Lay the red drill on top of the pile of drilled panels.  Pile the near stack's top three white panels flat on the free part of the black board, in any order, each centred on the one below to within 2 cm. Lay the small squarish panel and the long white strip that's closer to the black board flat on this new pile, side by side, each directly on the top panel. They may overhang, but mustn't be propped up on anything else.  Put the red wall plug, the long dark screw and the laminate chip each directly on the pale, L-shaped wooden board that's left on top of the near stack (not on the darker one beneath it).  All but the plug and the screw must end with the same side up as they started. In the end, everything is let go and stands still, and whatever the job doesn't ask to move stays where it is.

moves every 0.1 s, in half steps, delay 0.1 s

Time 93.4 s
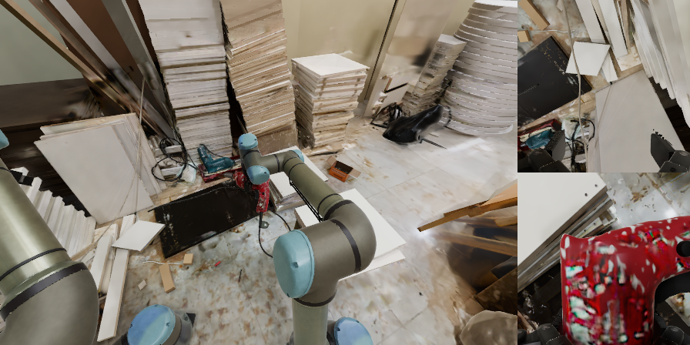C545 R497692417504599515474515405084 L330609344504589545400502506088

R594494569494522503490
R598510573492524503490
R600508573494522503490
R598508573494522503490
R600508571494522503490
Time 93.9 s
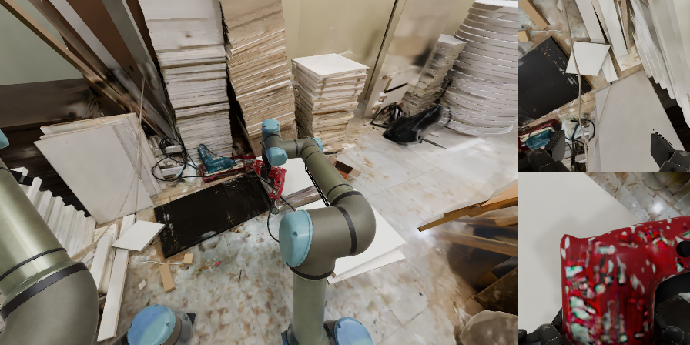C545 R519689433503600509457510410084 L330609344504589545400502506088

R598508573492524503490
R598508573492524503490
R598508573494524503490
R598508571494522503490
R596512571494522503490
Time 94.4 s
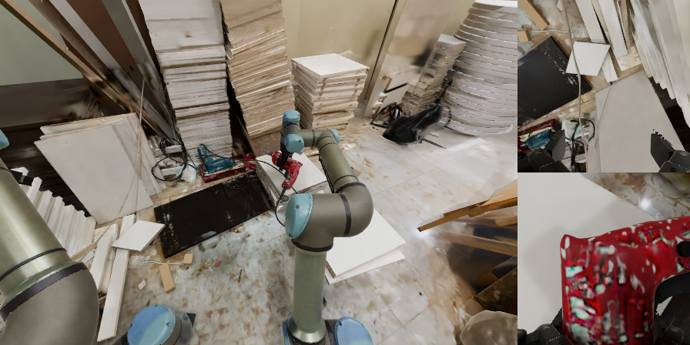C545 R542690450502600504441504420084 L330609344504589545400502506088

R594516569494522503490
R572528553494516503490
R551536537496512502490
R524548518498506502490
R519552512
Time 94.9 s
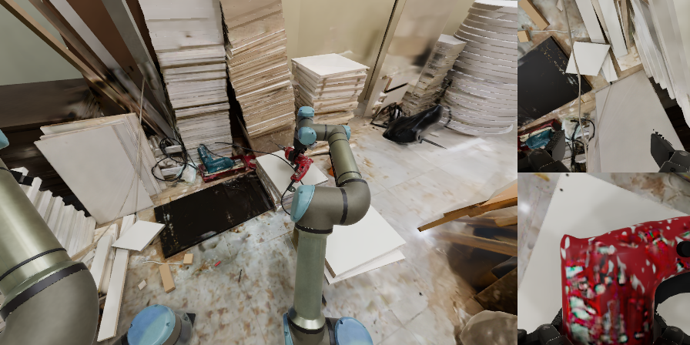C545 R559694463500600501430500428084 L330609344504589545400502506088

R508552505
R504550502
R500532500
R500518498
R500506498
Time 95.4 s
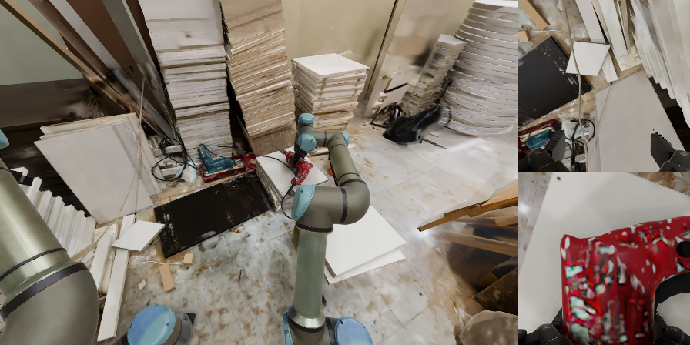C545 R560703464500600501430500429084 L330609344504589545400502506088

R500506498
hold
hold
hold
R500502500498500500514
hold
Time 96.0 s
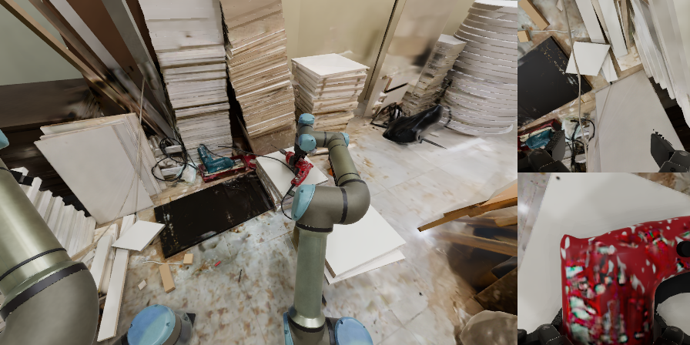C545 R560704464500600500430500429084 L330609344504589545400502506088

R500478500
R500454500
R502432496
R505428492
R527432462500494500500
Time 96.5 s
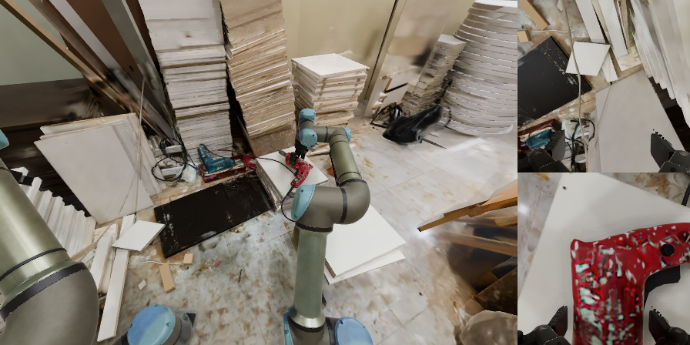C545 R560696464500600500430500429087 L330609344504589545400502506088

R548438438500490500500
R566442413500486500500
R568444412500484500500
R570444408500484500500
R570442408500484500500
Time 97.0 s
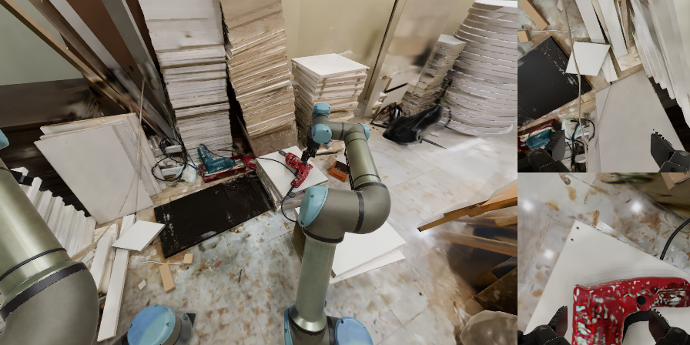C545 R572682448500600500437500423087 L330609344504589545400502506088

R572452408498480500500
R577460406496476502500
R589480400494466501484
R602490393492460501484
R612510389490450501469
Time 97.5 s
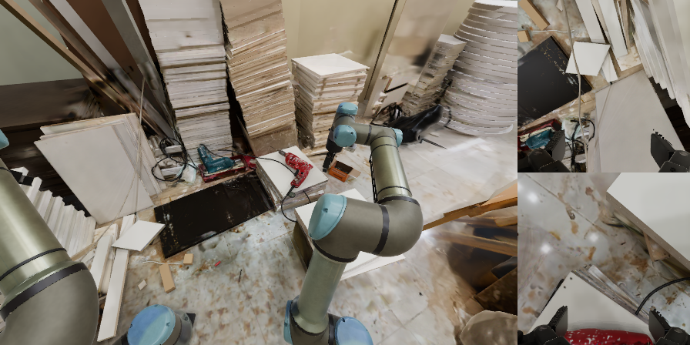C545 R591673426499600498453498412080 L330609344504589545400502506088

R614516390488446503483
R616522390486444503470
R616522390486444503483
R616522390486446503470
R616522390488446503482
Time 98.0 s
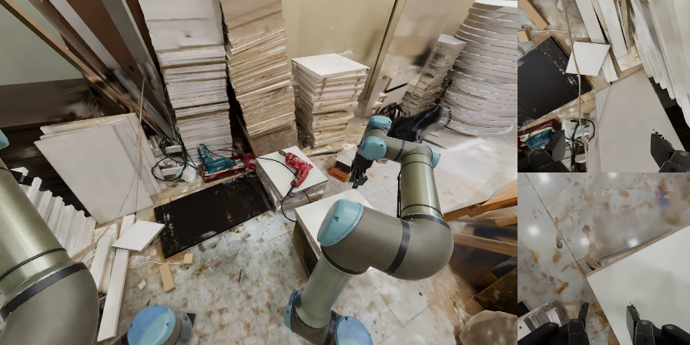C545 R617677401501599488495488401043 L330609344504589545400502506088

R614522392488446503470
R614522394488446501483
R583536421490460501480
R559548445494472501493
R524564476496488502495
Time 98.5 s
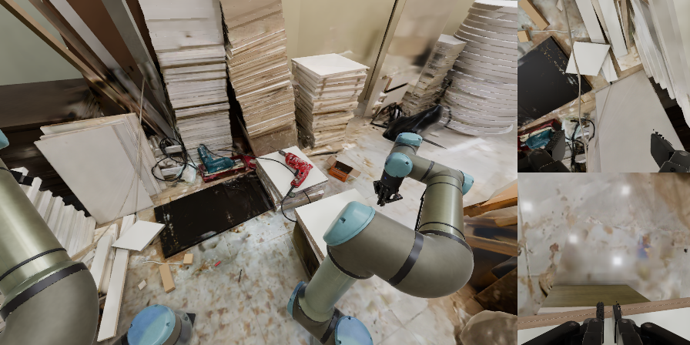C545 R641683379505598481533480408009 L330609344504589545400502506088

R511570487498494500500
R492556495
R483540492
R473516492
R469506489
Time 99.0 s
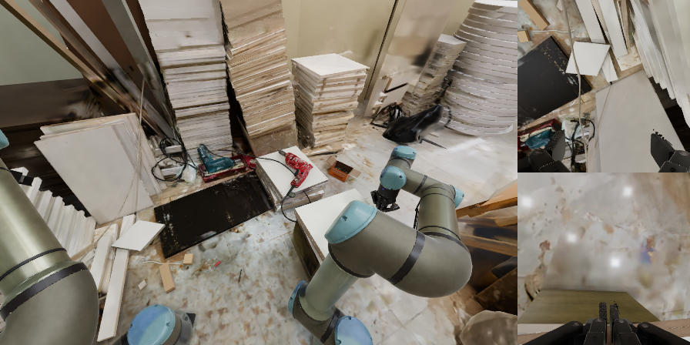C545 R642695376506598480536479409006 L330609344504589545400502506088

R459500490500498500494
R451502490500496502514
R447502491
R451500492498496502505
R470490495498498500494
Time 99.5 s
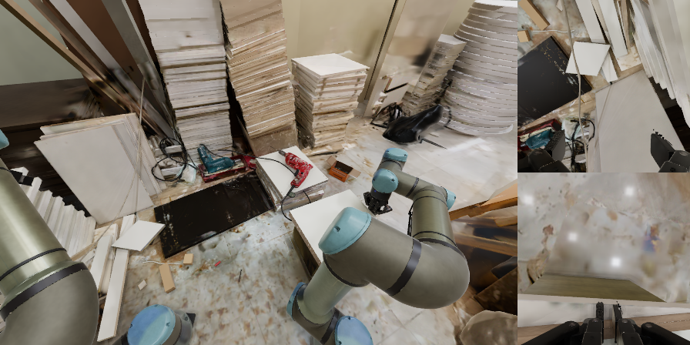C545 R633695374506598480538480410016 L330609344504589545400502506088

R488478497498498500486
R502472500
R504474500
R496488498
R490498497
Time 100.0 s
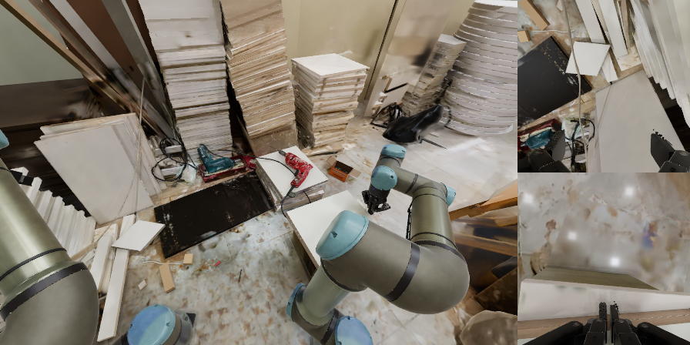C545 R630691374507598480539479410006 L330609344504589545400502506088

R472502494
R461502492500496502494
R451500492500496502514
R453502492500496502500
R470500495500498500505
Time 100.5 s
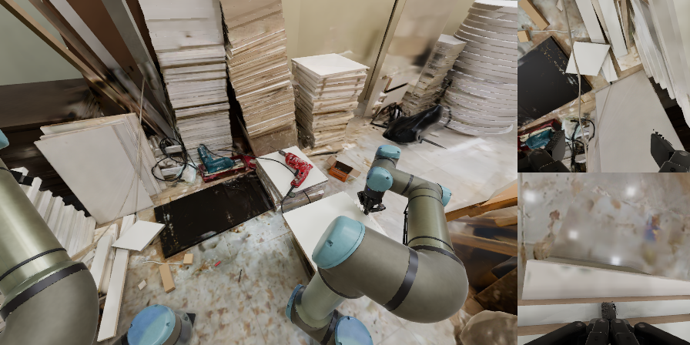C545 R623691373507598480541479411006 L330609344504589545400502506088

R486502497498498500494
R498500500498500500486
hold
hold
hold
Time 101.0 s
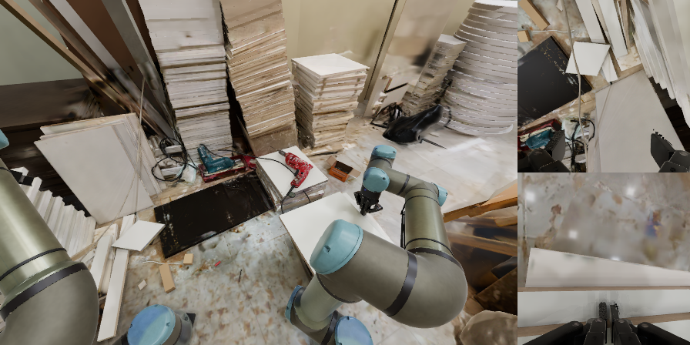C545 R621691372507598480541479411006 L330609344504589545400502506088

hold
R508484505
R517466512
R510428523
R498406528
R450414516498486496514
R416440497499472494500
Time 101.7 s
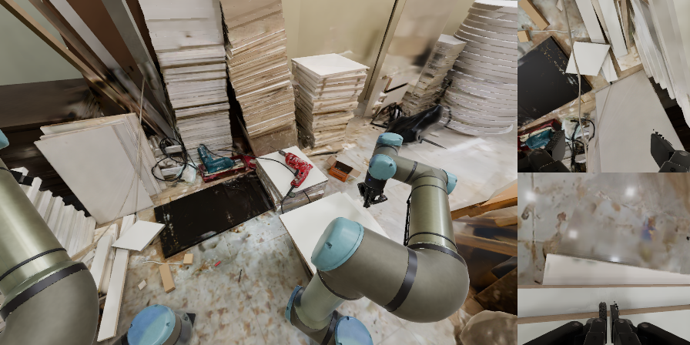C545 R621678376507598480542479412006 L330609344504589545400502506088

R376472475497458492508
R364486468495456490500
R355500463493454489500
R357498463495452488500
R357500461495452490508
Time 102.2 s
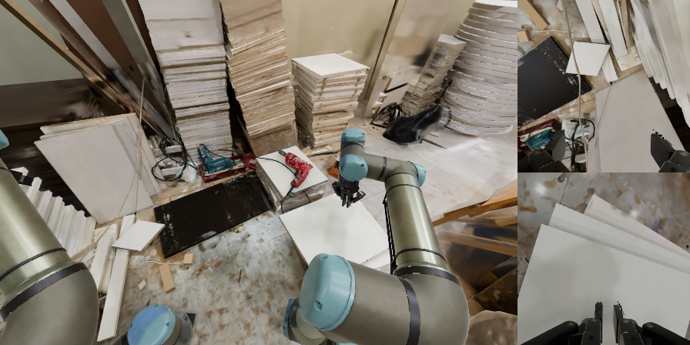C545 R592672371520596480566472430014 L330609344504589545400502506088

R355498461495452490508
R355500463495454490513
R355498463495452490506
R357500463495452490509
R357500461495452490505
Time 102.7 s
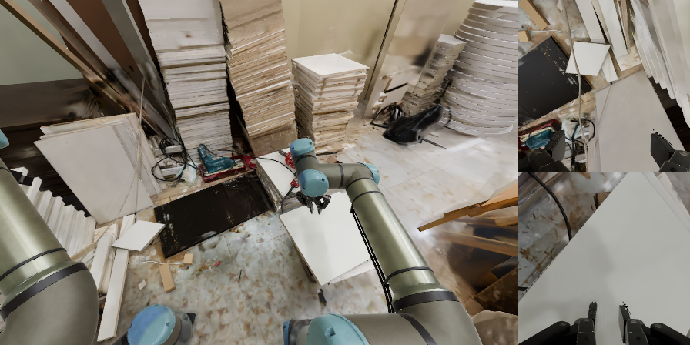C545 R559672362535593487584463461027 L330609344504589545400502506088

R357502461495454488509
R355500461495452486505
R380510451497452470508
R407518442502452456500
R456530436507458440500
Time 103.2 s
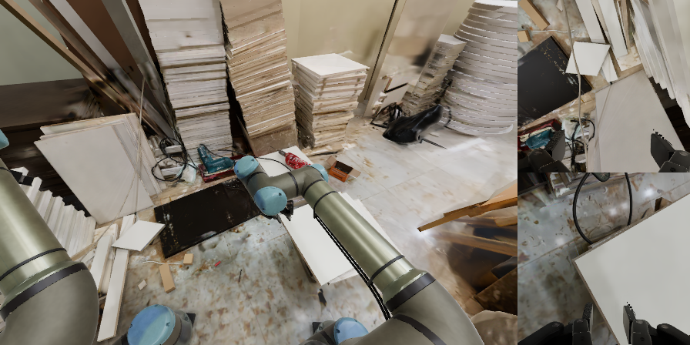C545 R528673352551586500586449496037 L330609344504589545400502506088

R484532436508464434500
R516536437512470431500
R524536438514472431500
R534536439516474431500
R531536443514476431500
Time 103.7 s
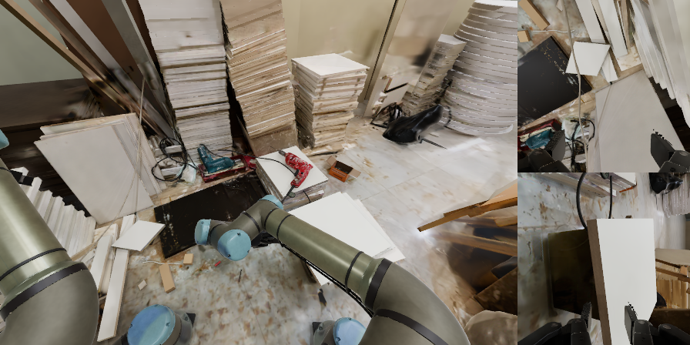C545 R527681337585548524547412509039 L330609344504589545400502506088

R533532463515480439500
R534530481515482449500
R534524501513486463500
R533522509511488469500
R521514510508494483500
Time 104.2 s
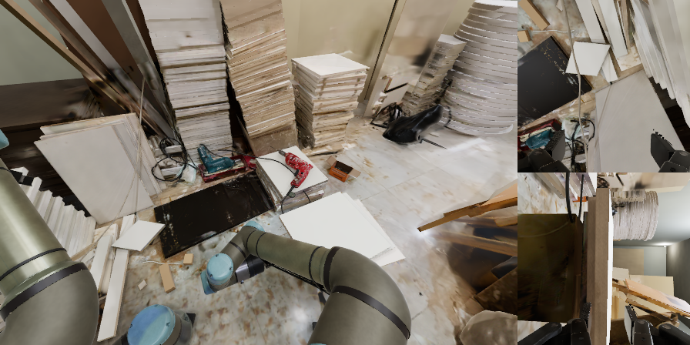C545 R535688331591506540505400502039 L330609344504589545400502506088

R510506505503498492500
hold
hold
hold
hold
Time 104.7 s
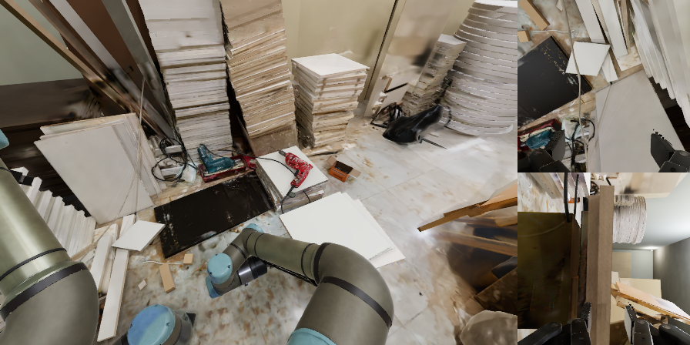C545 R537689332591500542500400500039 L330609344504589545400502506088

R515500509
R531500517
R544500520
R544500520
R541500518
R539500517
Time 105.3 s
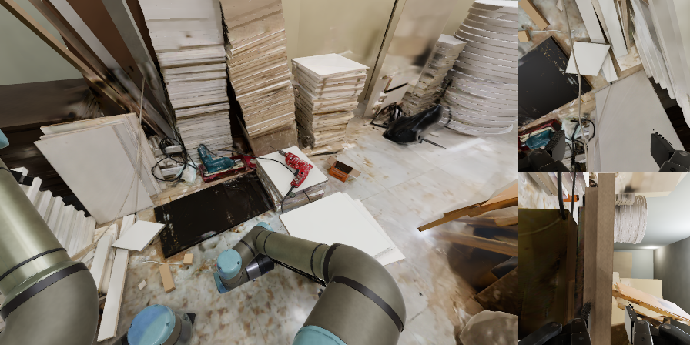C545 R544689336591500542500400500039 L330609344504589545400502506088

R523504510500500500484
R512508505500500500484
R500506500500500500473
R500502500500500500486
R498484500498500504478
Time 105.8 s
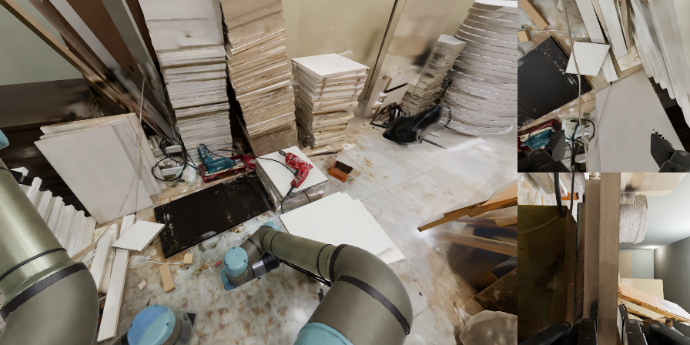C545 R548690337591500541500400500022 L330609344504589545400502506088

R496468498495500510482
R496442498492500519481
R496428498490500525481
R502414500487498529490
R506410501485498531490
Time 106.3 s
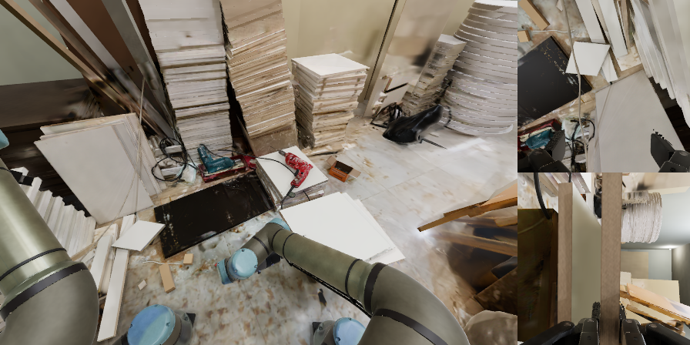C545 R547679337590514541513401505019 L330609344504589545400502506088

R510406505485500533490
R512404505485500533490
R517404510483500533490
R523404510483498535490
R529406515483500537490
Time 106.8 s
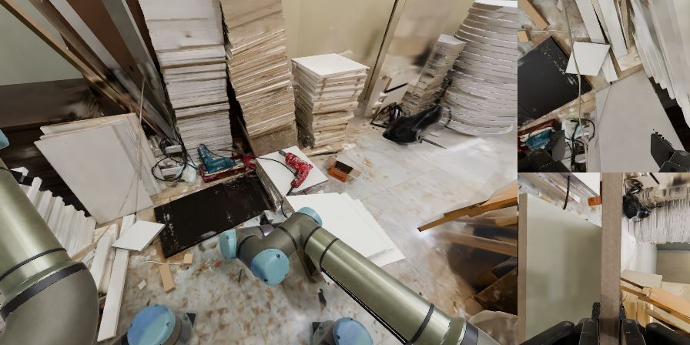C545 R550658338583542538538409517019 L330609344504589545400502506088

R533408515485500537490
R541412518485500535490
R544414520485500535490
R552418523483500537490
R554420527483500539490
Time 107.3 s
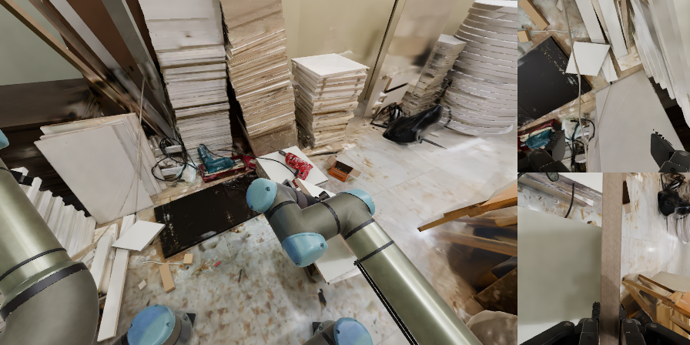C545 R559637342567568530562427528019 L330609344504589545400502506088

R562426530483498539490
R565428532485500537490
R573436533483500537490
R575440535483500537490
R583448537483500537490
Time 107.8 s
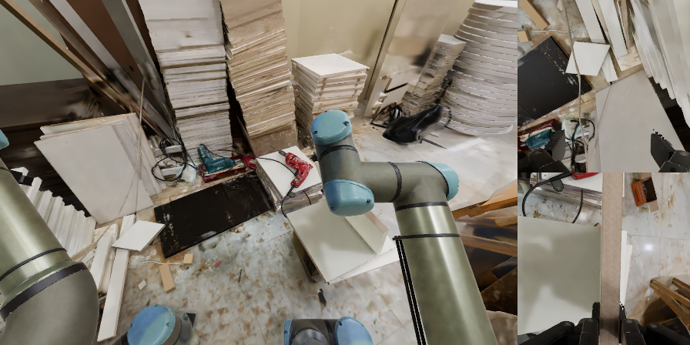C545 R573621349542589519580454537019 L330609344504589545400502506088

R585452540485500535490
R583460537485500533490
R577466537487500531490
R546482522492500517490
R521492510497500506490
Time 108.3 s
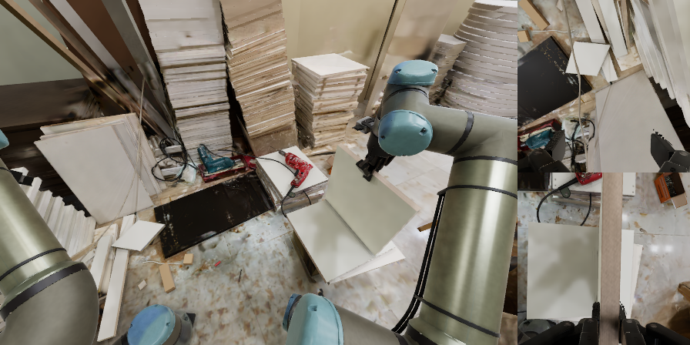C545 R591612357517598508589481541019 L330609344504589545400502506088

hold
hold
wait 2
R482496500500492500490
R466494501500486502490
R436492502498474504490
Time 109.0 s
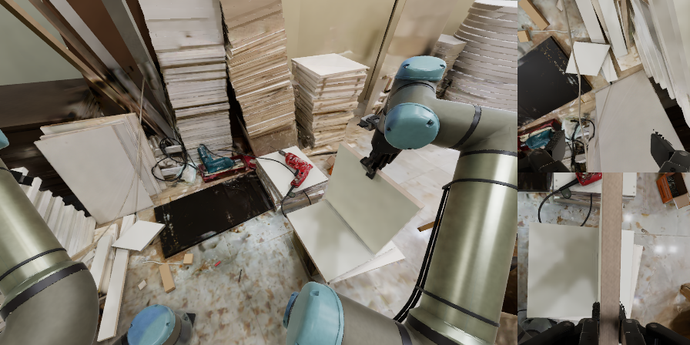C545 R591611358516598507588483543019 L330609344504589545400502506088

R421492505498470504490
R395490509498458504490
R381488511496452504490
R364488518496444504490
R360490522496444504490
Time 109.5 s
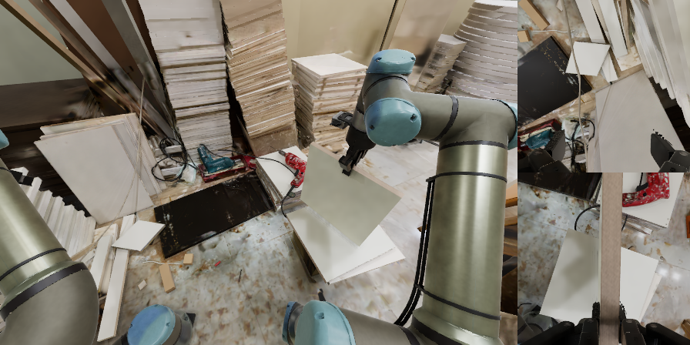C545 R569609359511599509572486568019 L330609344504589545400502506088

R357496529498444504490
R357496531498446504490
R356500539498446502490
R358502542498448502490
R359506546500448500490
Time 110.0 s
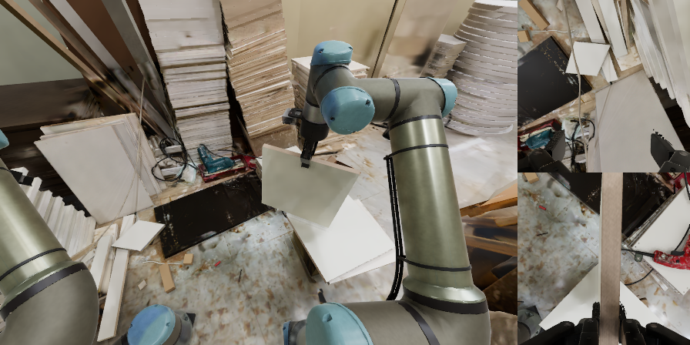C545 R537608366504599510536489593019 L330609344504589545400502506088

R359504546500448500490
R361510550500450500490
R361514550500450500490
R365530550502454500490
R367540550502458500490
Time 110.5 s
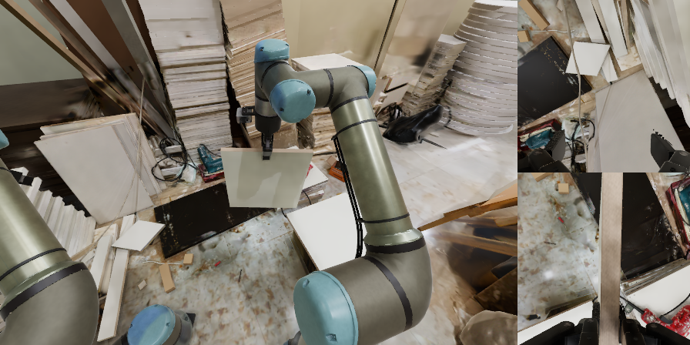C545 R505610377500599511496489599019 L330609344504589545400502506088

R375560551502464500490
R381568552504468502490
R391584551504474502490
R395592551504478502490
R399600549504480500490
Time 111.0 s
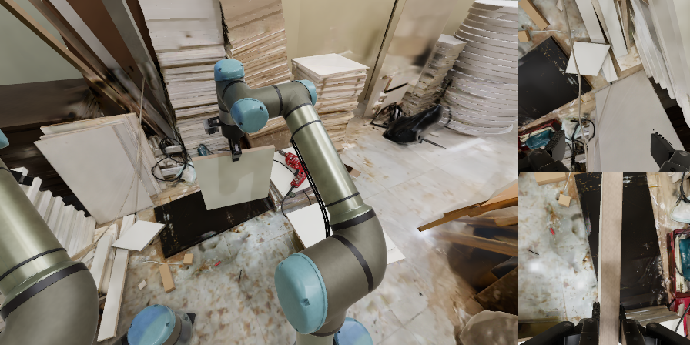C545 R478624389496599513471486595019 L330609344504589545400502506088

R399598549504480500490
R407598552506482503490
R415594557508484503490
R430586562512490505490
R440582567514494505490
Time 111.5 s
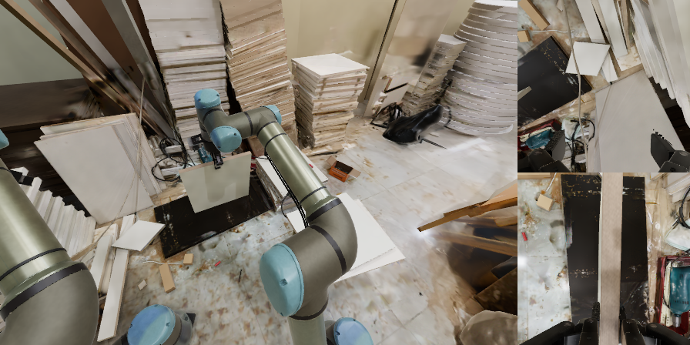C545 R456646402492598517458481589019 L330609344504589545400502506088

R458572567515498507490
R464568563515498507490
R495558512519500510490
R519554464525500512490
R544546414529500515490
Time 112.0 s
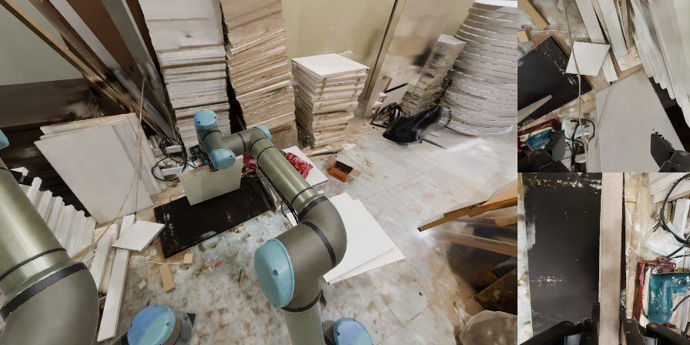C545 R449663412486594530458467584020 L330609344504589545400502506088

R545536404531500517490
R549538398529500515490
R547544400531500515490
R547552406533500515490
R545558406533500517490
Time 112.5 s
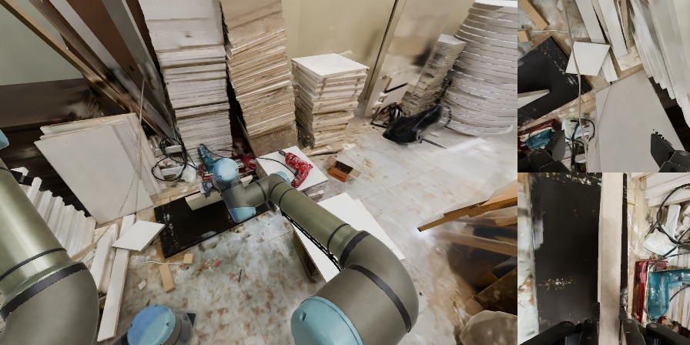C545 R460674390475582551463443574020 L330609344504589545400502506088

R539570419533500517490
R534578429535500517490
R519588462535500517490
R507592485535500517490
R493598509535500517490
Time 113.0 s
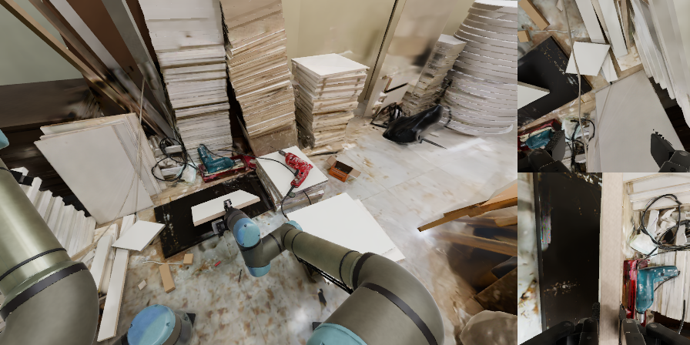C545 R468690375465561571473420554019 L330609344504589545400502506088

R491602513535500517490
R488604523535498517490
R486606527533498517490
R486590527527500514490
R488574523521500510490
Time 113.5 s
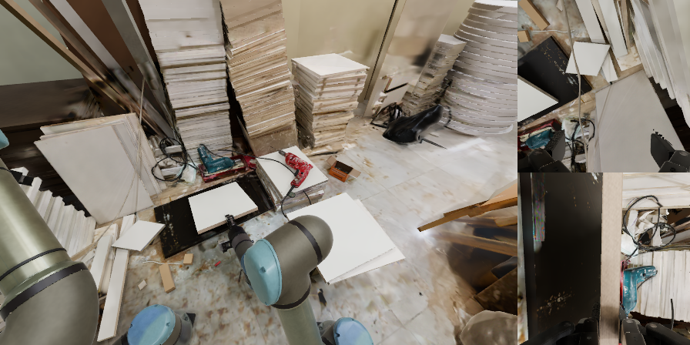C545 R465712380458533584485406530019 L330609344504589545400502506088

R495540512512500505490
R498518504
hold
hold
hold
R500520498494500497514
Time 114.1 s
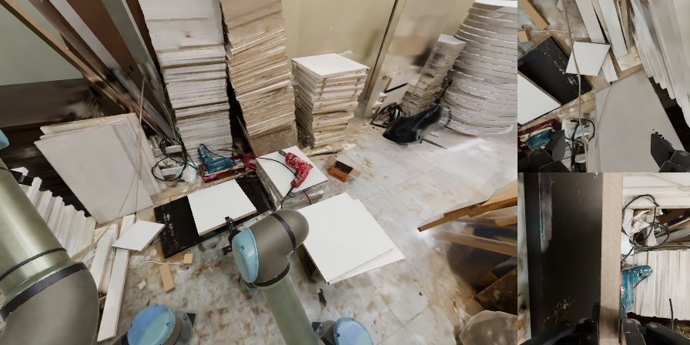C545 R464719382457525587489403523019 L330609344504589545400502506088

R500540498488500495510
R500562498483500490521
R502566496481500490516
R502568496481500490509
R502568496481500490500
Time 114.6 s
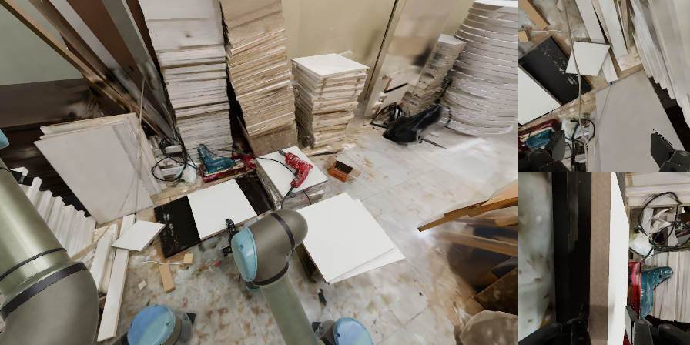C545 R464729382459536584484407532040 L330609344504589545400502506088

R502562496485500493500
R502550498487500493500
R500530498492500497500
R500514500
hold
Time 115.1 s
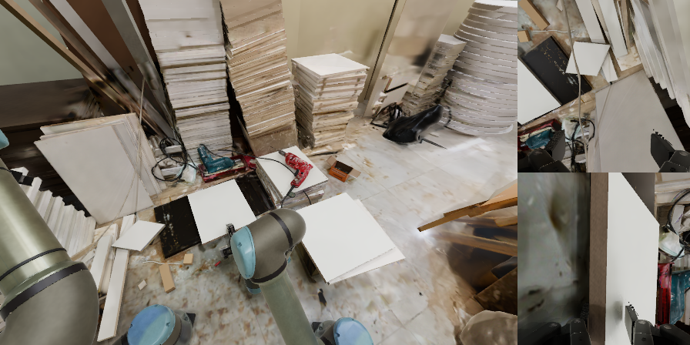C545 R464740381461547579479412542040 L330609344504589545400502506088

hold
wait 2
R510500481
R517500463
R525490448496508498500
R525478448494514497500
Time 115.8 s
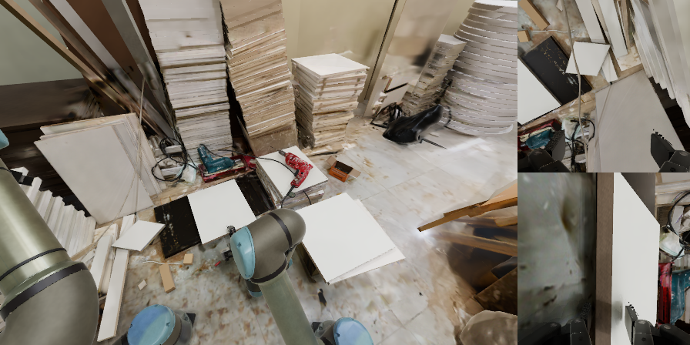C545 R466740377461547579480412542040 L330609344504589545400502506088

R525446450486534497500
R526426452480548496500
R530408452480560494500
R538414453484560495500
R550420456494562495500
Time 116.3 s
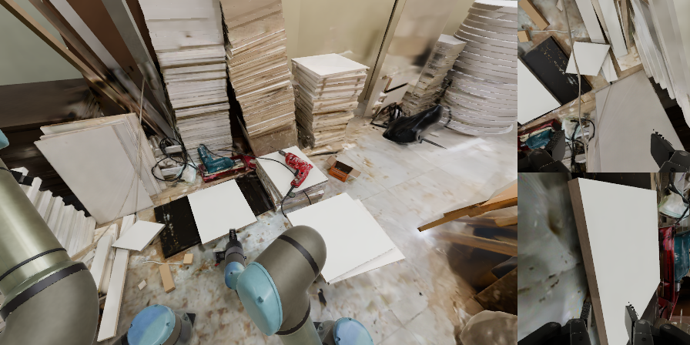C545 R473726366490558581493418557040 L330609344504589545400502506088

R560428459498562496500
R570436460504562496500
R574440462506562497500
R576442463510562495500
R576440463510562495500
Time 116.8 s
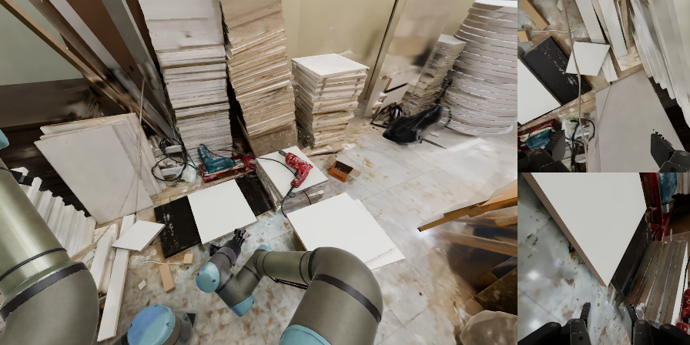C545 R488711357532557576519418553040 L330609344504589545400502506088

R576440461510562495500
R576442461508562495500
R580442459511562493500
R586444457511562491500
R598452455514556483500
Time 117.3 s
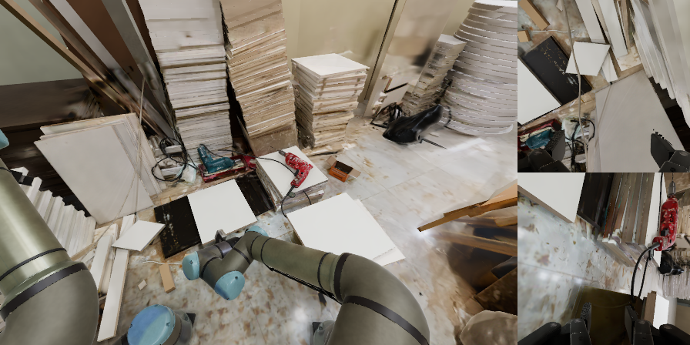C545 R506698348568549555536413532040 L330609344504589545400502506088

R609460451516550477500
R617474450517536469500
R619482452517528465500
R609498466515516461500
R596506478518508459500
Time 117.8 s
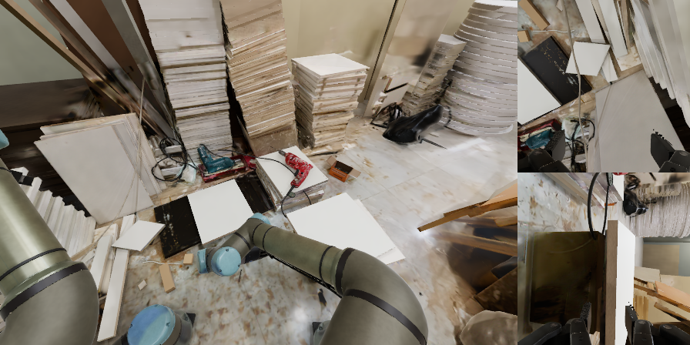C545 R531691338591526534524403509040 L330609344504589545400502506088

R571516496513498463500
R552518507511494467500
R525514508506494480500
R512506503503498490500
hold
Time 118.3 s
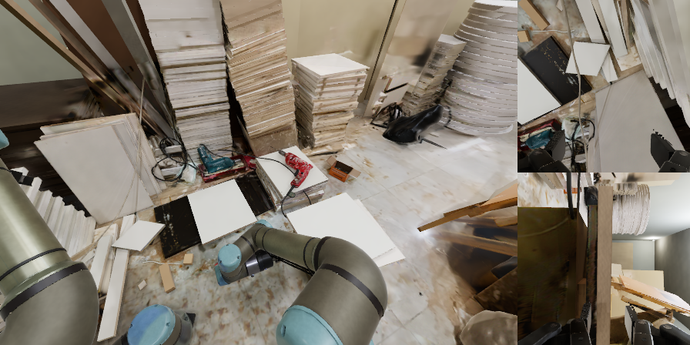C545 R544693337593500536500400500040 L330609344504589545400502506088

hold
hold
hold
R516500505
R533500511
R545500516
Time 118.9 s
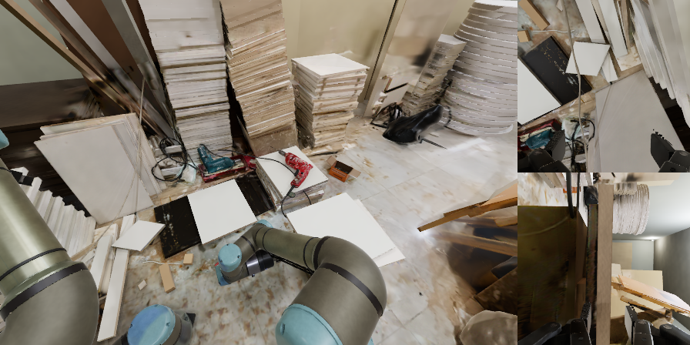C545 R546693338594500535500400500040 L330609344504589545400502506088

R545498516
R543498516
R541498516
R523504510500500500483
R510508505500500500483
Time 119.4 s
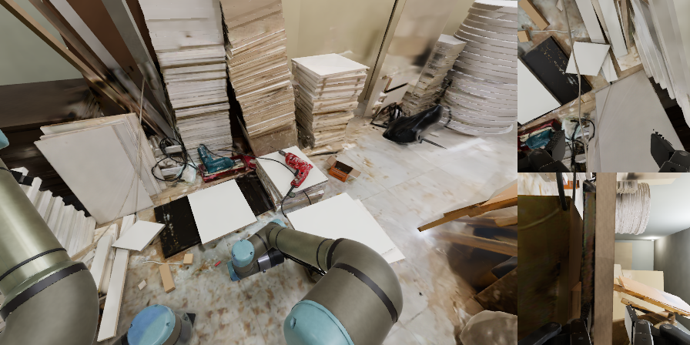C545 R555693341594500535500400500040 L330609344504589545400502506088

R500506500500500500472
R500502498500500500486
R494482497497500506478
R490466495495500512481
R475448488492498517481
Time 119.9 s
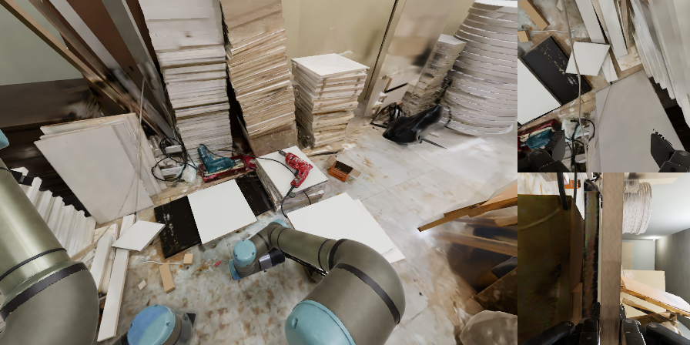C545 R555693341594502535502400501019 L330609344504589545400502506088

R465442483492498519481
R467424485490500525490
R481412492487500531490
R496404498487500533490
R504404502487500533490
